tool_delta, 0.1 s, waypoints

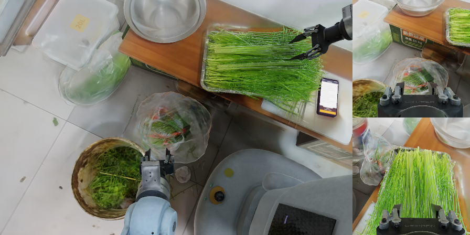R 405 805 441, -51 86 8, 3 -8 100, 59. L -55 778 89, -2 82 57, 100 0 4, 49. Camera 1010, 0 97 24, 100 0 0

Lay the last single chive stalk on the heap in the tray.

done
